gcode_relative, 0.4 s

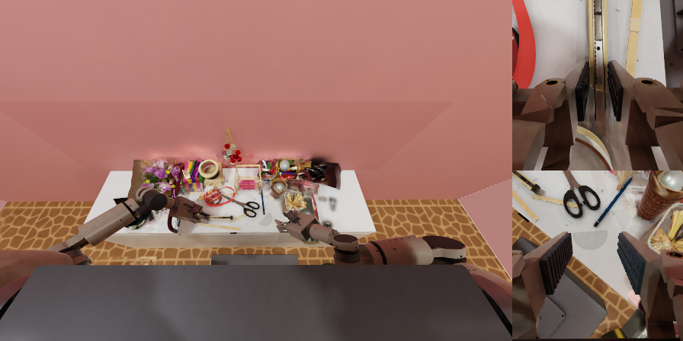R 343 -111 165, 44 37 -82, 65 -76 0, 40. L 391 241 25, -1 -50 -87, -100 0 1, 15. Base. Head 0 58. Camera 129 -2 878, 53 -1 -85, 0 -100 0

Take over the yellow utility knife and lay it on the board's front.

T1 G91 G1 X0.0 Y0.0 Z0.0 A0.0 B0.0 C0.0 S39.8
T2 G91 G1 X0.4 Y0.2 Z-3.5 A0.0 B0.0 C0.0 S30.4
